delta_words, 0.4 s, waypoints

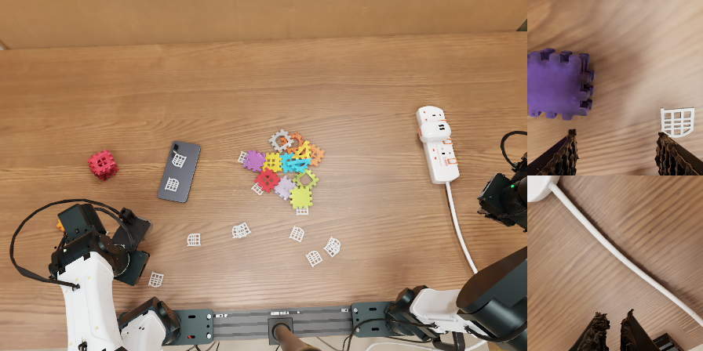R 452 764 187, -1 100 -1, 77 0 -64, 6. L -300 844 92, -4 100 6, 94 6 -34, 46. Camera 908, -1 94 33, 100 1 0

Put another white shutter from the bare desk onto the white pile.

R right 0 close 1 L right 35 down 20 near 17 tipaway 3 ccw 10 tipright 1 close 1
